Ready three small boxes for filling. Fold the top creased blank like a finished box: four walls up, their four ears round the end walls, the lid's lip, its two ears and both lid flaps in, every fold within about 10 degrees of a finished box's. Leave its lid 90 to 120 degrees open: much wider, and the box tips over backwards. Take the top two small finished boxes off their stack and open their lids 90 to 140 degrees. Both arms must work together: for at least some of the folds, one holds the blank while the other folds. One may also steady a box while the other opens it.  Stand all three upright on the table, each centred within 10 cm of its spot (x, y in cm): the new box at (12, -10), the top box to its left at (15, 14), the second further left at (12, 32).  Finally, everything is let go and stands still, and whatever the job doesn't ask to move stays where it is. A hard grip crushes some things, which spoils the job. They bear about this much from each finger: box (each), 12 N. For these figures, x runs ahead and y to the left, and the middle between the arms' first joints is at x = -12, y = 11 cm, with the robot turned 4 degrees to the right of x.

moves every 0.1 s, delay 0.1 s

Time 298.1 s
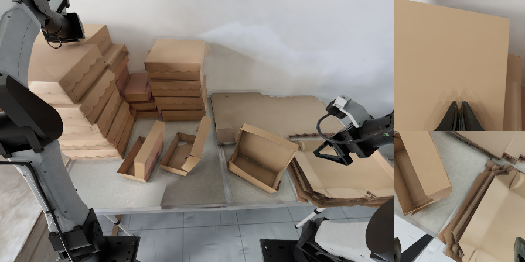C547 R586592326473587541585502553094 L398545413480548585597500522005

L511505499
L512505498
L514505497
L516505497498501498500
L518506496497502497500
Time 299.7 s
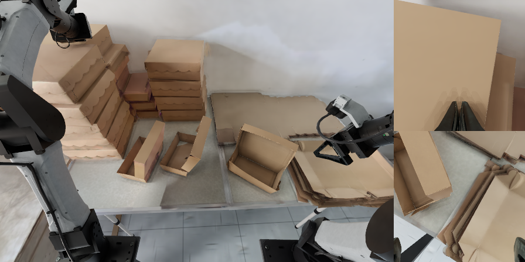C547 R586592326473587541585502553094 L403545414478547585597501524005

L500503499
L499503499
L498503500
L498503500
L498503500
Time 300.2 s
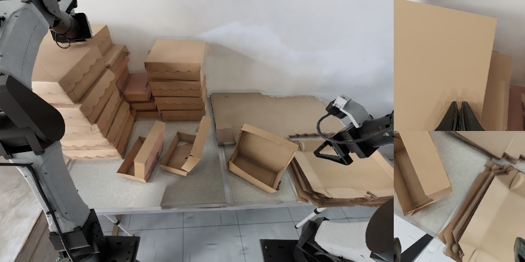C547 R586592326473587541585502553094 L404545413480548585597500523005

L498503500
L498503500
L498502500
L498502500
L498502500
L496494496500498501500
L494485493501498501500
L481480487502495501500
L466476486505493502500
L466476492507493503500
L455474490508490504500
L446472486509487506500
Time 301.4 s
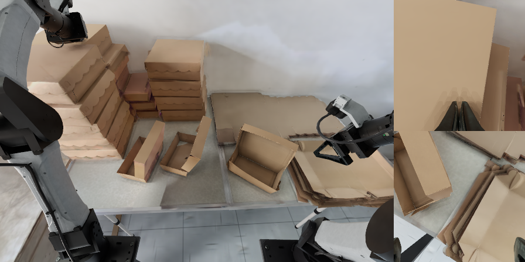C547 R586592326473587541585502553094 L403545410484552584598497521004

L437471484509486507500
L445472486509487508500
L446472486509487508500
L446473485509488509500
L440474482508487509500
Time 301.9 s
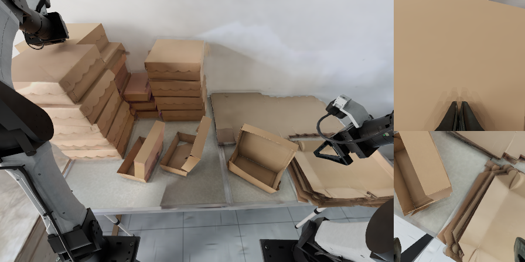C547 R586592326473587541585502553094 L389544405479552583596494528004

L448474485508488509500
L449476484508489510500
L450478483507490510500
L446479480507490510500
L451478482506490510500
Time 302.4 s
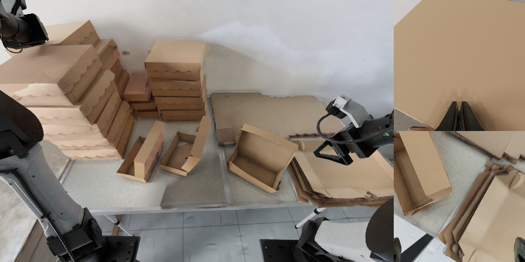C547 R586592326473587541585502553094 L374544400472550582593493536004

L456479484506491510500
L464479487506493510500
L466480489506493510500
L468479489505493510500
L472478491505494510500
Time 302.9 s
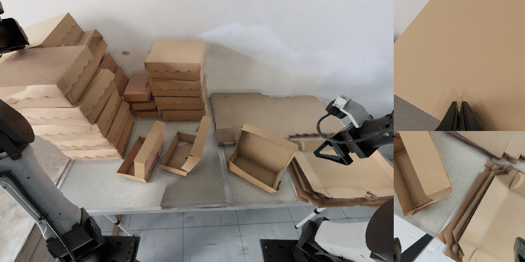C547 R586592326473587541585502553094 L363545395466550580590494542004

L475477493506495510500
L475477494506495511500
L474477493506494511500
L474476494506494511500
L475474495507495511500
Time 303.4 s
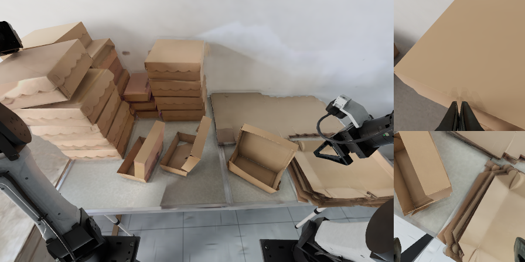C547 R586592326473587541585502553094 L359547393465551579590494544004

L477472496507495511500
L479471497508495512500
L481470499508496512500
L482469500508496512500
L483468500508496512500
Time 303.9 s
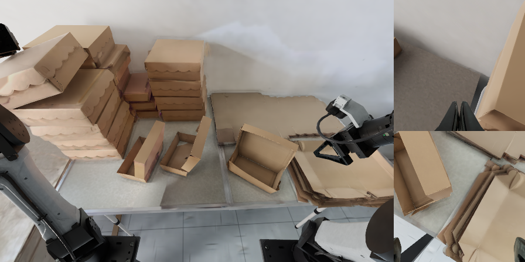C547 R586592326473587541585502553094 L357548391465552578589493545004

L484468500508496512500
L484468500508496512500
L486468501509497511500
L488470502509497509500
L492474504509498508500
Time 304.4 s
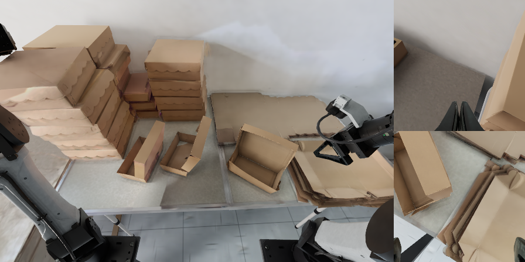C547 R586592326473587541585502553094 L355546390462551577589497546004

L495477505508499506500
L498481505507500505500
L500486504505501503500
L501490502504501502500
L502493501
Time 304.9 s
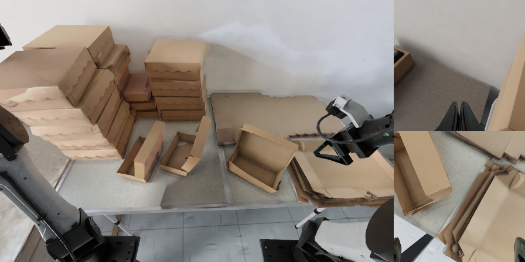C547 R586592326473587541585502553094 L352542392458544579588500547004

L503496500
L503499499
L503500499
L503500498
L503500498
L503500498
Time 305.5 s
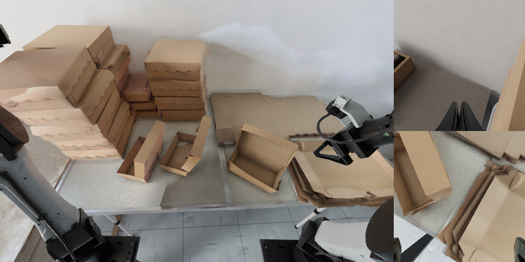C547 R586592326473587541585502553094 L352540392457542580588500547004

L502500498
L502499499
hold
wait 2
L504507501496501497500
L505511502492501496500
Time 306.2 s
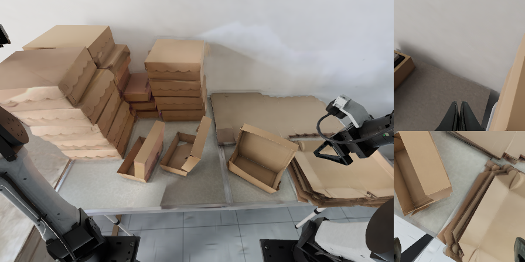C547 R586592326473587541585502553094 L352540391457543580588500547004

L505514503490502495500
L501521505491501495500
L502534507489501494500
L502537509489502494500
L501532510491502495500
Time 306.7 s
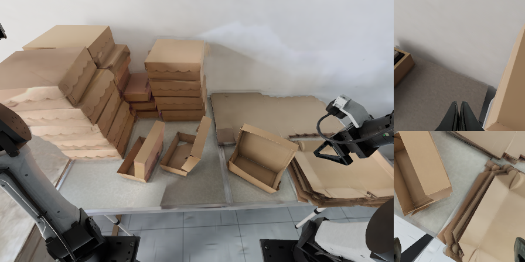C547 R586592326473587541585502553094 L355538390459546579589500546004

L500529511493501497500
L501525510494501498500
L502522510495502498500
L500514508496501499500
L498512506497500500500
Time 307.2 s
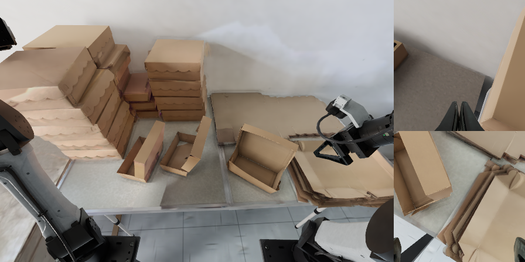C547 R586592326473587541585502553094 L356544392462552577589499545004

L497512506497500500500
L497513506497500500500
L496513506497500500500
L496513506497500500500
L497513506497500499500
L497512505
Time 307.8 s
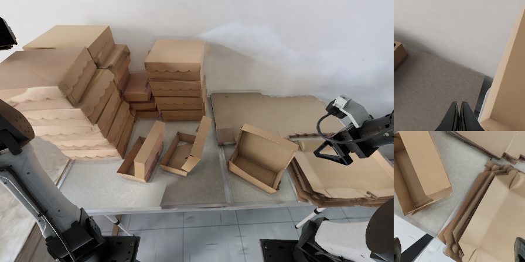C547 R586592326473587541585502553094 L357544392463552577590499544004

L497508504
L498502500
L500499499
L501499498
L501499498
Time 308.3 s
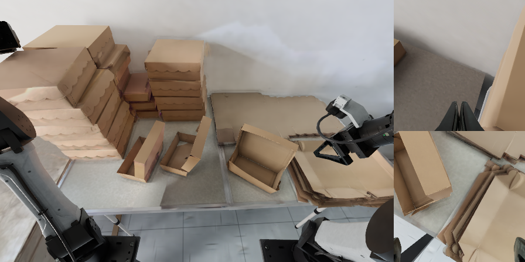C547 R586592326473587541585502553094 L356547394463554576590499544004

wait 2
L504501501
L508502503499498500500
L511502505
L513503506
L513503506
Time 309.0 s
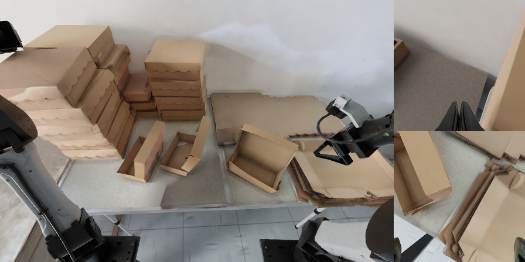C547 R586592326473587541585502553094 L357547395461554574589502546004

L512504506499500497500
L512504506499500496500
L512505507499500496500
L509506507499499497500
L507505507
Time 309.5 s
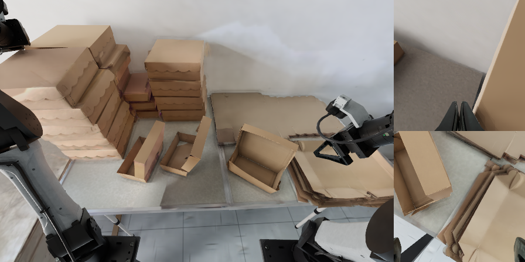C547 R586592326473587541585502553094 L361546397462555575589502545004

L507504507
L507504508
L507503508
L507504508
L506504506
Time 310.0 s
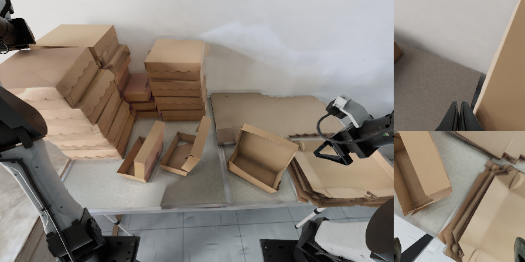C547 R586592326473587541585502553094 L363547399462555574589502545004

L503504503
L501503502
L501504502
L501503502
L501503502
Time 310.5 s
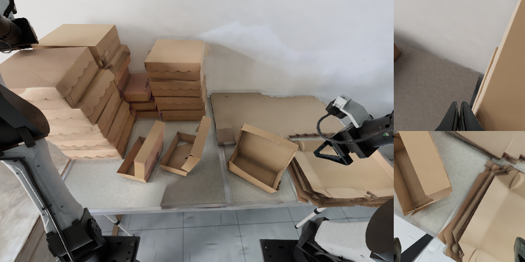C547 R586592326473587541585502553095 L364547400462555574589502545004

L501503502
L501503502
L501503502
L501503502
L501503502
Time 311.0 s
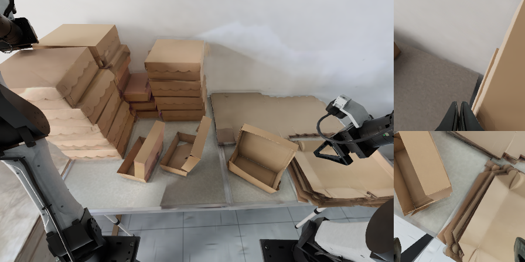C547 R586592326473587541585502553095 L364547400461555574589500546004

L501503501
L501503501
L501503500
L500503500
L500503500
L501503499
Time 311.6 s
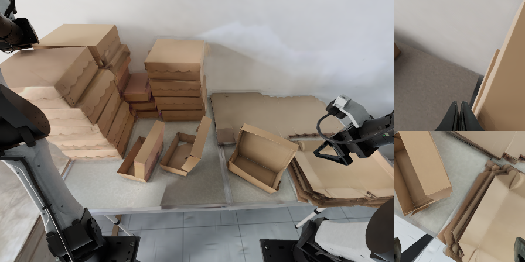C547 R586592326473587541585502553095 L364547401461555574589500546004

L501502499
L502502498
L502502497
L502502497
L502496497501500500500
L501491497503500501500
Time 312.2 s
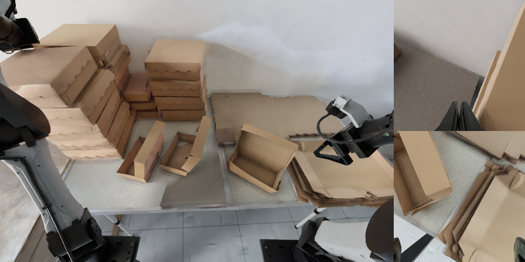C547 R586592326473587541585502553095 L363547401461554574588501547004

L501486498506499503500
L500481499508499504500
L499476499510498505500
L498471499511498505500
L497467499512498506500
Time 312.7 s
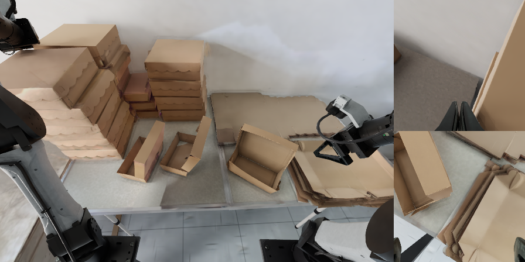C547 R586592326473587541585502553095 L364546401460552576588501547004

L497462499513497507500
L497457499515497508500
L497452498517497509500
L497447497519497510500
L495442496520496510500
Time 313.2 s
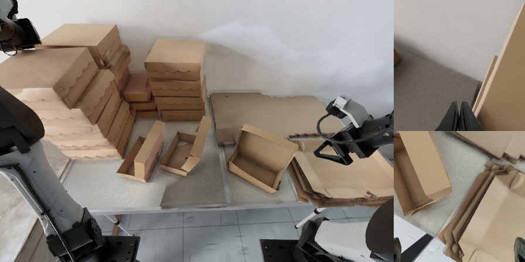C547 R586592326473587541585502553095 L365546402459549577588500547004

L495443496519497510500
L495447495517497509500
L495454494514497508500
L495457494513497507500
L495459494512497507500
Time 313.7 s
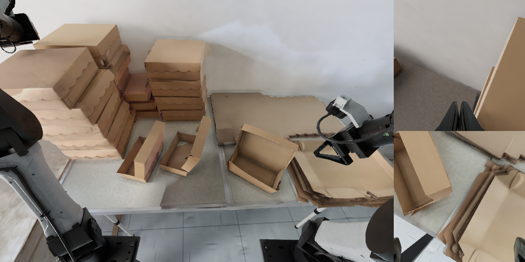C547 R586592326473587541585502553095 L365542402458543580588500547004

L495459494512497507500
L496461494511497506500
L497467495510498505500
L497476497507498504500
L498489499504499502500
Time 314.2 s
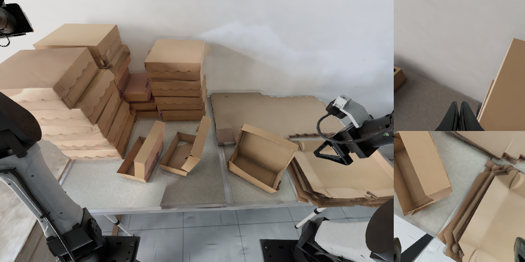C547 R586592326473587541585502553095 L364533401454534582587500549004

L498500502
L499506502
L500507502
L500508502
L499508502
L499508502
L499508502
L500507502
L500507502
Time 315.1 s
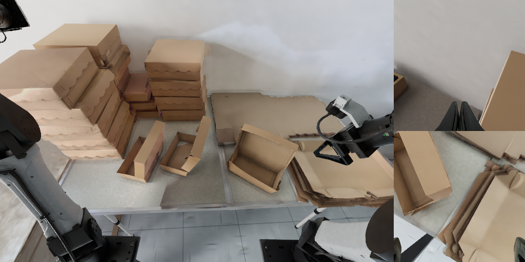C547 R586592326473587541585502553095 L364530401453530583587500549004

L500505501
L499505501
L499504501
L500503501
L500503501
L500502501
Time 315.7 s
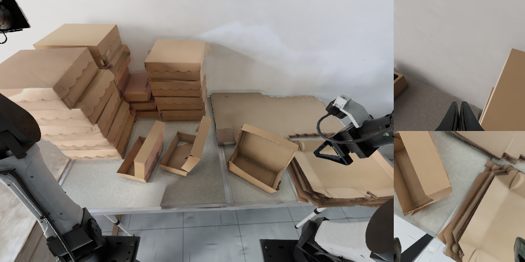C547 R586592326473587541585502553095 L364531401453531583587500549004

L499502501
L500502501
hold
hold
hold
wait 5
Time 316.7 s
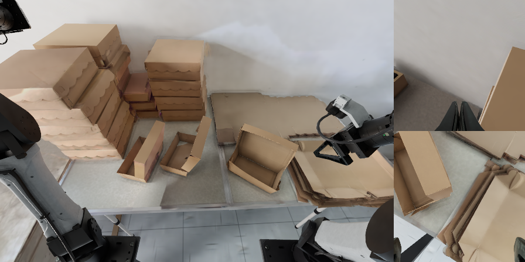C547 R586592326473587541585502553095 L364531401453531583587500549004

hold
hold
L505498487499502500514
L510496473498504499514
L517490459498507499508
L516474459502506501500
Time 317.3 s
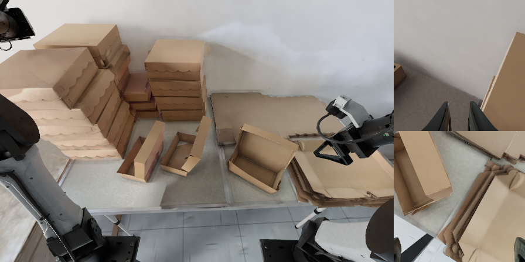C547 R586592326473587541585502553095 L365538399455538581588500548017

L519466455504507503515
L522471455503508503515
L523482453499509501508
L518486463499508501500
L519487463499508501514
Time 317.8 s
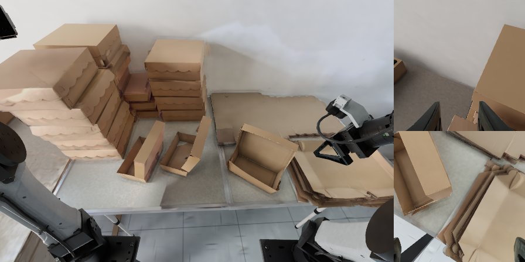C547 R586592326473587541585502553095 L369531384460537584590498544032

L522492460498509501514
L524494453498509501508
L521490461499508502500
L524489461500508502512
L525492461500509502512
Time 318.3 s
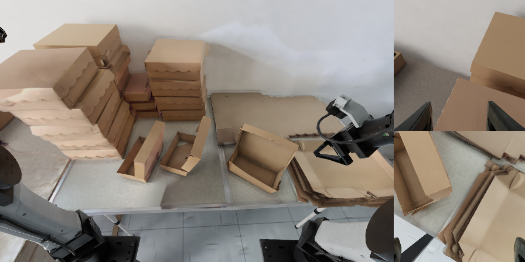C547 R586592326473587541585502553095 L374530370466539586592498538048

L525498455499509501507
L522495464500508502500
L524493464500508502512
L526496462500509502512
L526500456499509501506
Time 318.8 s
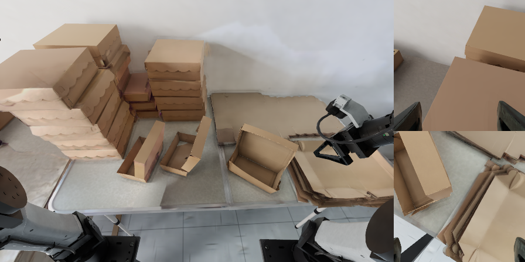C547 R586592326473587541585502553095 L379529356470539587594498533066

L524498465499509501500
L528497466500510502512
L529500464499511501512
L530501457499510501507
L529499467500510501500
